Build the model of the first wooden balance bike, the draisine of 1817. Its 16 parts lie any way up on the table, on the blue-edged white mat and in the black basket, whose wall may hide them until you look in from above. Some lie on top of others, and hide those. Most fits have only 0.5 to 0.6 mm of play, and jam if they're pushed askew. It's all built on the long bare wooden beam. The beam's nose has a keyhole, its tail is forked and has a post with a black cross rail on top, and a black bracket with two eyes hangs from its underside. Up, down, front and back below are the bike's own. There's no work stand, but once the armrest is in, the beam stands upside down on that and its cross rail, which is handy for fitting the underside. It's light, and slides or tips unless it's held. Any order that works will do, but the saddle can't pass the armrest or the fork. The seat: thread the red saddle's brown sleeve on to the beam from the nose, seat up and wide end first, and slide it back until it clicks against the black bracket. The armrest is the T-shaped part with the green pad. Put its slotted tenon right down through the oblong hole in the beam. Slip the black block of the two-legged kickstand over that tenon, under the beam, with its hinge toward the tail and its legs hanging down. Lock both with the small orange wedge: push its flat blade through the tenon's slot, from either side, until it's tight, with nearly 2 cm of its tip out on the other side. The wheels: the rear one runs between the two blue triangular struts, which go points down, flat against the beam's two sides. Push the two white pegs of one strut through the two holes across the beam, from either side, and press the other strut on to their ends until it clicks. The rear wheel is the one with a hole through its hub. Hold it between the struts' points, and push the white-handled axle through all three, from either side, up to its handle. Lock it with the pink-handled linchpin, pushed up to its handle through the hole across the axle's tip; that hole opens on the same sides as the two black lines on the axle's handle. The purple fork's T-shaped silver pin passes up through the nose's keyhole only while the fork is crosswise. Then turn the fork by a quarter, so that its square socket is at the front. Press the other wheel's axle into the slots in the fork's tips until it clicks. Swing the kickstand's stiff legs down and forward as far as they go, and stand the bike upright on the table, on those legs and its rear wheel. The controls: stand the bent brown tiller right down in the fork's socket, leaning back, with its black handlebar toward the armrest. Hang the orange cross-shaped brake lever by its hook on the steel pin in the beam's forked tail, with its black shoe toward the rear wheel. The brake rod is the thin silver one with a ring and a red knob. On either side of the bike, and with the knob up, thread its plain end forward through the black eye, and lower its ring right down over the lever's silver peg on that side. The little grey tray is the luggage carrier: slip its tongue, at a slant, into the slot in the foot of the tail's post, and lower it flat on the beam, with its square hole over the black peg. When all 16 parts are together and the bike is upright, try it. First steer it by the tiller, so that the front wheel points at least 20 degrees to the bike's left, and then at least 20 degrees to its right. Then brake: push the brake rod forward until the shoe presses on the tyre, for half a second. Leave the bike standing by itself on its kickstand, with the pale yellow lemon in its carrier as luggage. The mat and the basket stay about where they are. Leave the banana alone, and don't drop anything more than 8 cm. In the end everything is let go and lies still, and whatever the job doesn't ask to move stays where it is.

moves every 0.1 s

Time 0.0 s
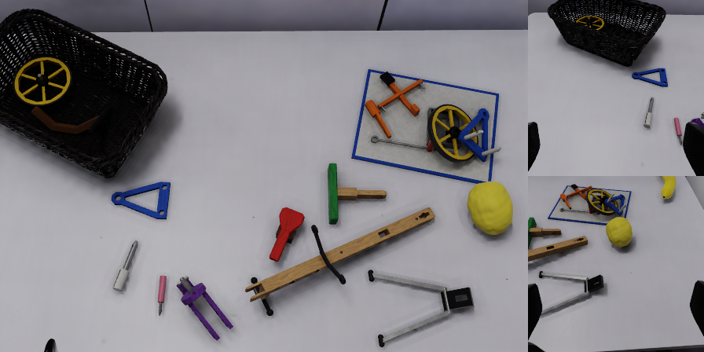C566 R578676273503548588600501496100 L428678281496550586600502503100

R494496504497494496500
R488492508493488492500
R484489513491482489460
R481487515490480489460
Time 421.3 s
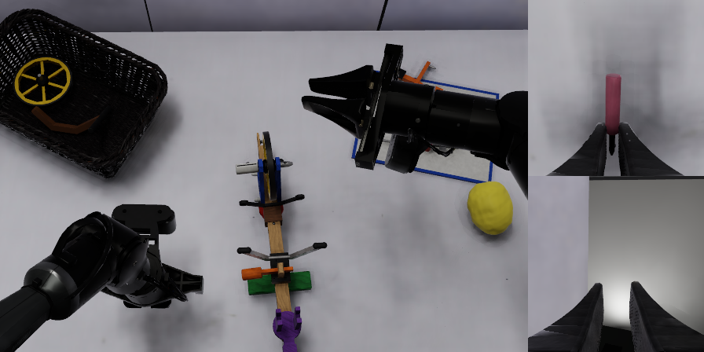C566 R511657347407520530471505405017 L461724305499600500600501499008

L502493500
L501496500
L500498500
hold
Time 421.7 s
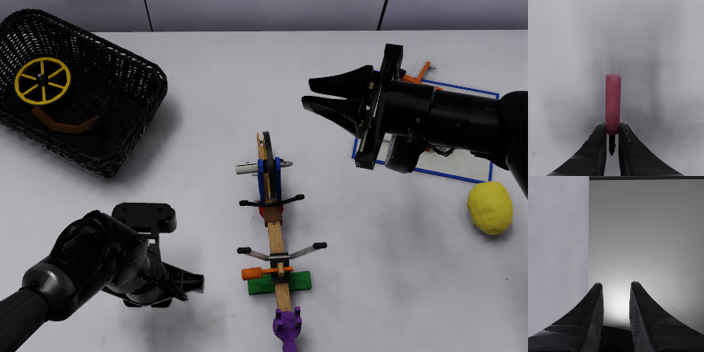C566 R511657347407520530471505405017 L461723305500600501600500499008

hold
L502497511505501499493
L504494522509502498493
L506489533515504496493
L509484542519505495493
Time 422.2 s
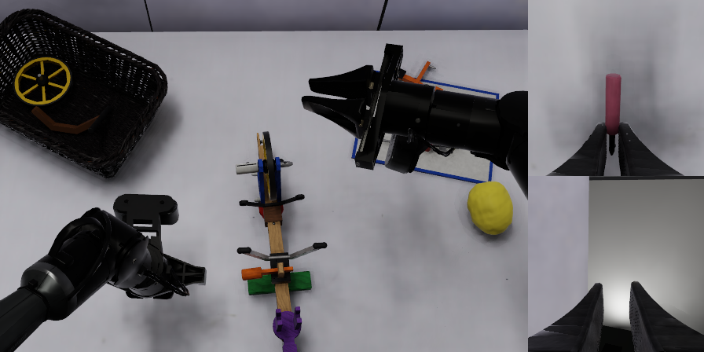C566 R511657347407520530471505405017 L463721310502600508600499496008

L508486537517505496493
L508483538517505496493
L509481540518505496493
L508481536517505496493
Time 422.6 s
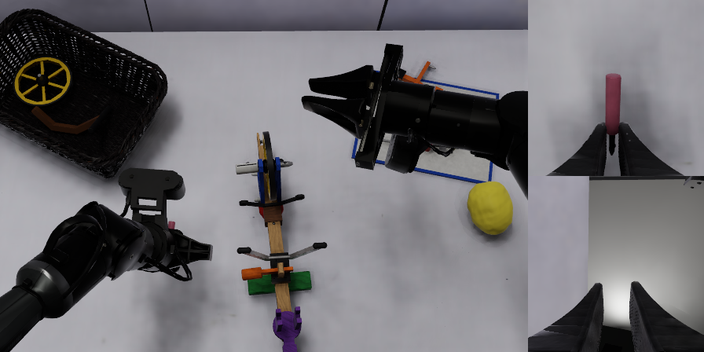C566 R511657347407520530471505405017 L466716320507597525599495491008

L510479538519506496493
L511478540520507496493
L510481535517506497493
L512481536519507496493
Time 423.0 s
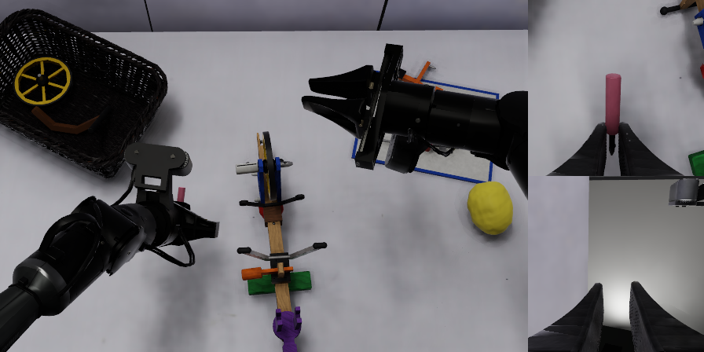C566 R511657347407520530471505405017 L470710332514590542598493483008

L514481538521508495493
L518478541523510494493
L520478539524511495493
L520477534523511495493
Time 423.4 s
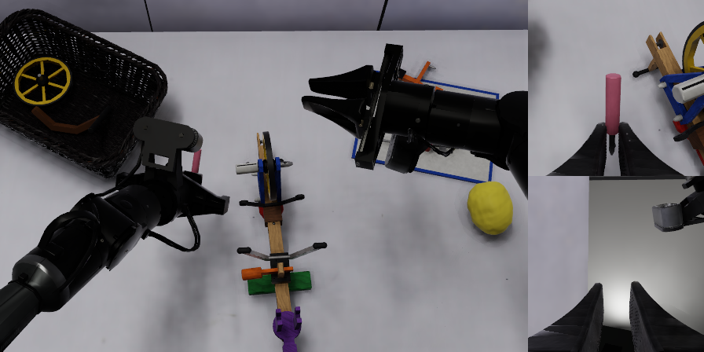C566 R511657347407520530471505405017 L475703343524577559596491472008

L520476531523511495493
L521474527523511494493
L522473524523512494493
L523472519523512495493
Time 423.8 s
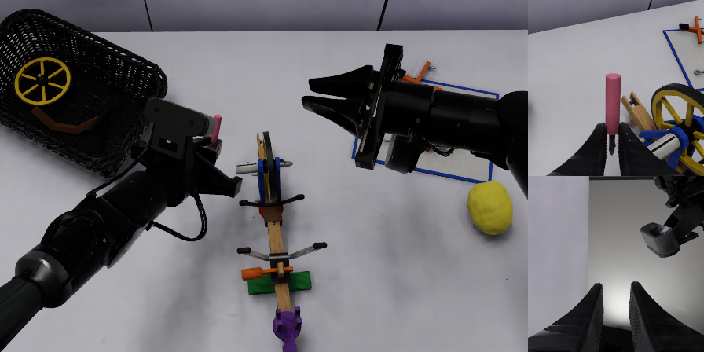C566 R511657347407520530471505405017 L483694351537559572591493459008

L524471516522513494493
L523470511522513494493
L524469508521513493493
L524467503521513493493
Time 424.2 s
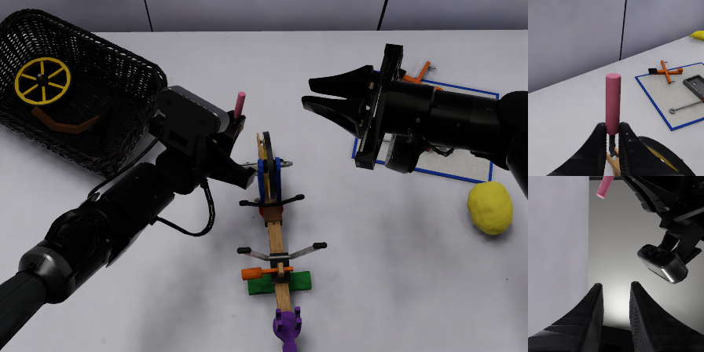C566 R511657347407520530471505405017 L491684354551538577584498445008

L523467500521513492493
L522467495521514492493
L521467491521514492493
L519470488520513492493
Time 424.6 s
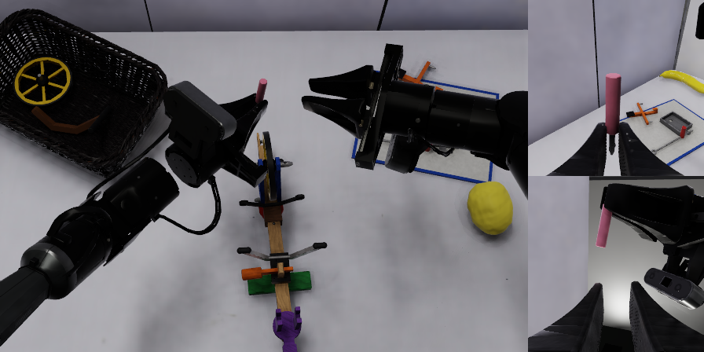C566 R511657347407520530471505405017 L498672353565516574575504434008

L517473486518512493493
L510484490512508495493
L504494495506504497493
L501501498502502499493
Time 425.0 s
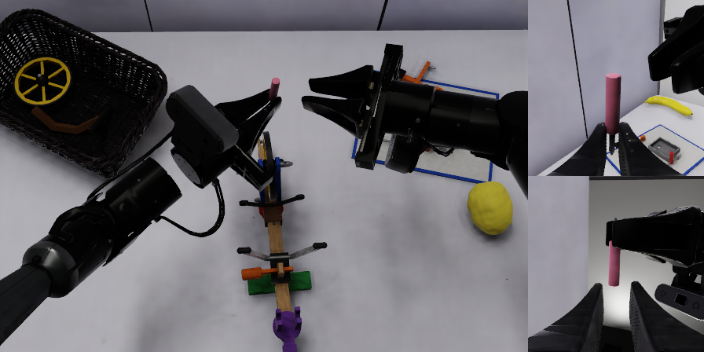C566 R511657347407520530471505405017 L502666350571503570570508429008

L499504499
L499504500
L499503500
L499503500
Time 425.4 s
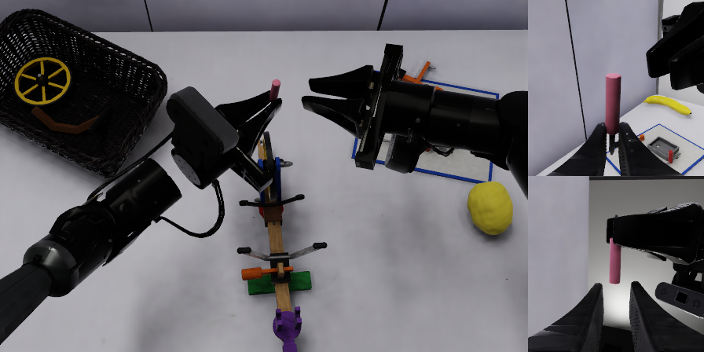C566 R511657347407520530471505405017 L502667350572503570569508428008

hold
hold
hold
hold
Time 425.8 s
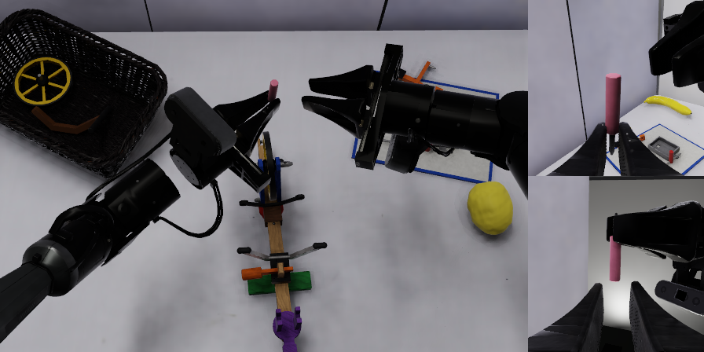C566 R511657347407520530471505405017 L501667351572503570569508428008

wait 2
R491501503499499501504
R484503504
R482504505498499501500
R481505505
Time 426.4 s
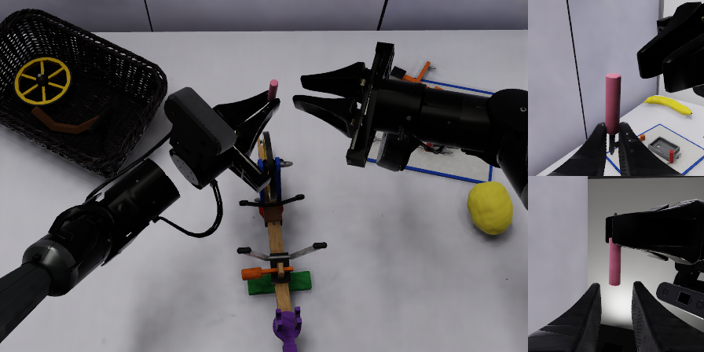C566 R508657348406520529471504404020 L501667351572503570569508428008

R483504506
R485504506
R486503505
R487503505
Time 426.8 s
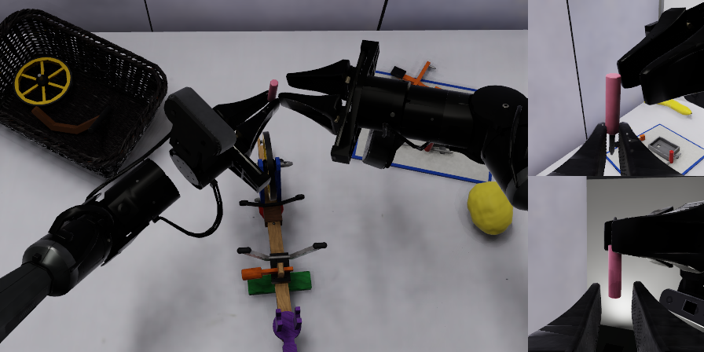C566 R504658349406520529471503404020 L501667351572503570569508428008

R489503504
R489503504
R489503504
R489503504
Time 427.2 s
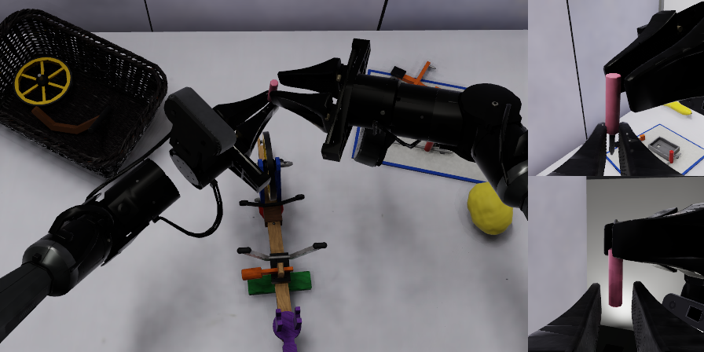C566 R502658350406520529471503404020 L501667351572503570569508428008

R492503503
R494502502
R495502502500500501481
R496502502500500500481
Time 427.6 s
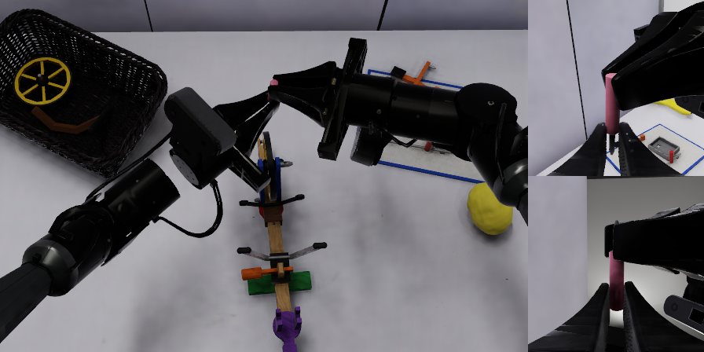C566 R501658350406520529471503404008 L501667351572503570569508428008

R496502501500500500493
R496502501500500500493
R496502501500500500493
R497502501
R497501500 L501499499
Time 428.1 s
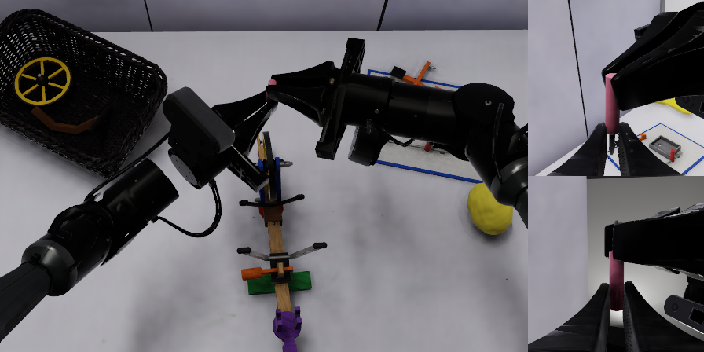C566 R501659350406520529471503404008 L501667351571503570570508429008

R498501500 L502499499
L502498499
L502498498
L502498498
L502499499
L502499499
L502498498
L502499498
L502499499
L502499499
L502498498
L501499499
L500500500
L500500500500500500517
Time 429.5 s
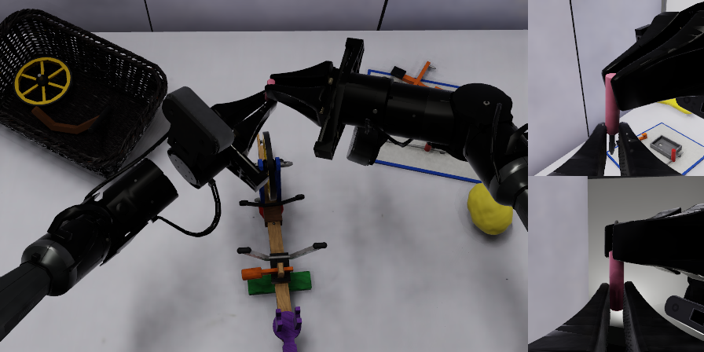C566 R500659350407520530470503405008 L500667351571503570570508429009

L500500499500500500517
L500500500500500500513
R503499501 L496500502
R503498501 L496500502
R503498501 L496500503
R503499501 L496500502
R502499501 L496500502
L496500502
L497500502
L497500502
L498500502
L498500501
hold
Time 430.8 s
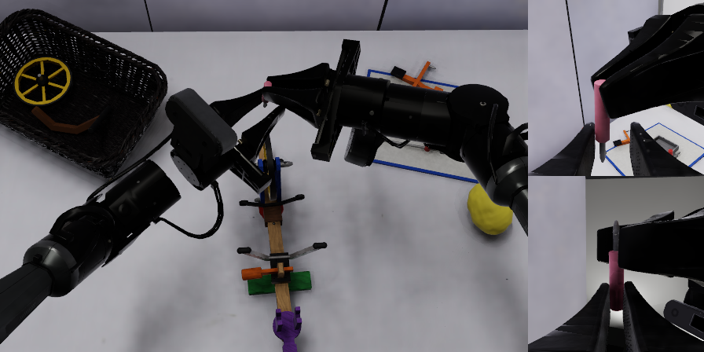C566 R499659350406520529471503404008 L501667350572503570569508428023

hold
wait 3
L493500492
L486499485
L479501482501499504500
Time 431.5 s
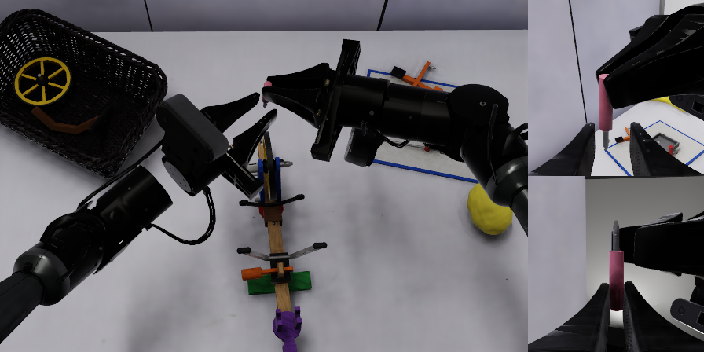C566 R499659350406520529471503404008 L498667348571504570570509429023

L476503482502498507500
R502508502496499499493 L482507494503496513500
R503517505493499498493 L487512505504494519500
R505530507488498496493 L490517514503492523500
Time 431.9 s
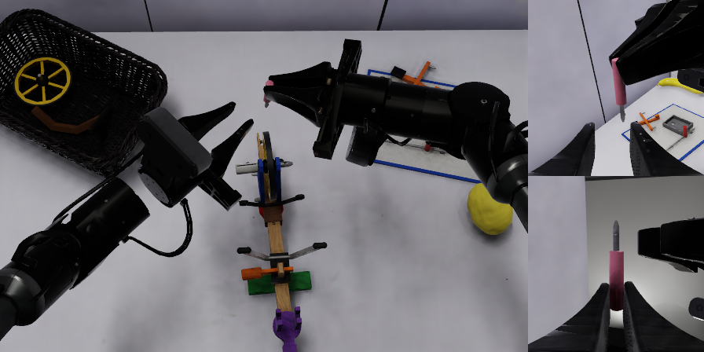C566 R500661351406521528471499404008 L491669346567510574571522433023

R506541508484498494493 L491516516503492525500
R507547507481498493493 L491513515502493524500
R508548506481498493493 L490511513502494523500
R506535503486498495493 L493508509501496516500
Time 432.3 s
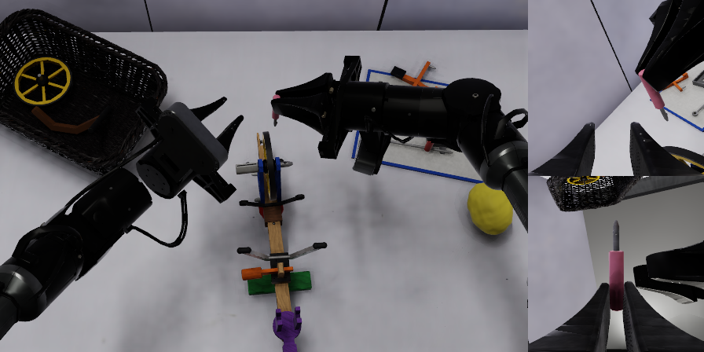C566 R502674354407531522472482406008 L488674351557523579566543439023

R505534500489498496493 L493508507500496516500
R505536497491498497493 L492508507500496518500
R503536494494499498493 L490509506499496522500
R502536491496499498493 L488510505498497524500
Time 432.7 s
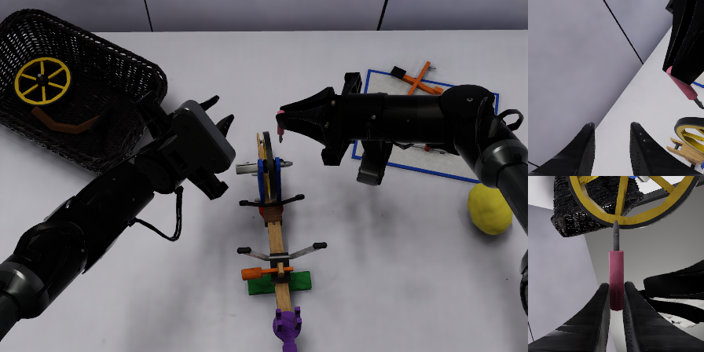C566 R504685352408535518472474408008 L484677353547535581556559442023

R500525493 L488510502497498524500
R499514496 L487510500497499524500
R499507498 L488510496496501524500
R499506498 L488510494495502524500
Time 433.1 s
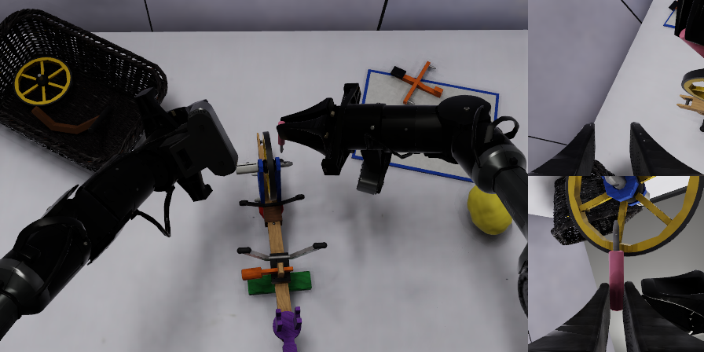C566 R504686352408535518472474407008 L479681353536549580538570440023

R499506498 L493514492492503523500
R499506498 L498518492488503521500
R499506498 L509527490482502515500
R499505499 L517534489479502512500
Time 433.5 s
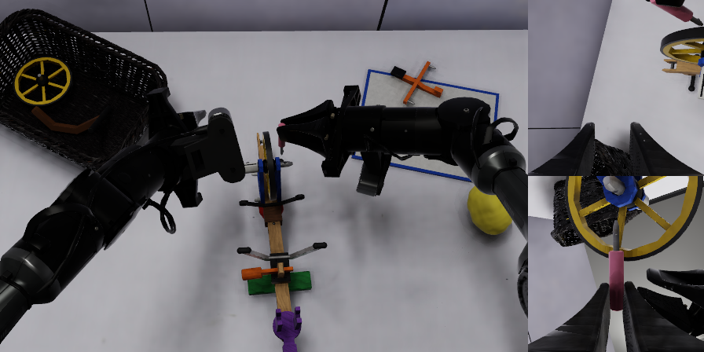C566 R504687352408535517472474408008 L479685351528563573523569432023

R499503499 L515530490483501508500
L515526489484502506500
L515522489486502505500
L516520488487502504500
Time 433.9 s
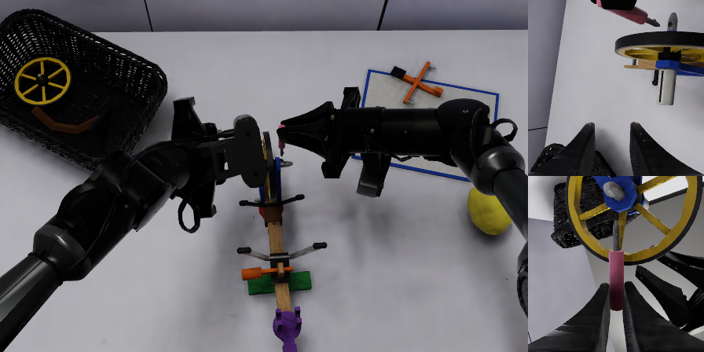C566 R504688351408536517472473408008 L483692347524575562517559421023

L514519488488502504500
L509514491491501503500
L508511492493501502500
L508510492493501502500
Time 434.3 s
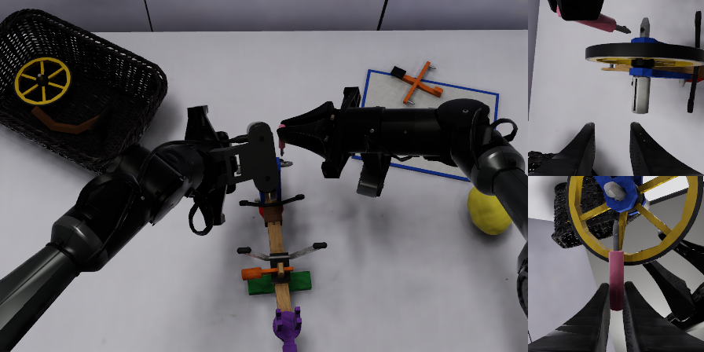C566 R504688352408536517472473408008 L486695345523580555515553417023

L509510492493502502500
L509510492493502502500
L508510492494502502500
L508510492494502502500
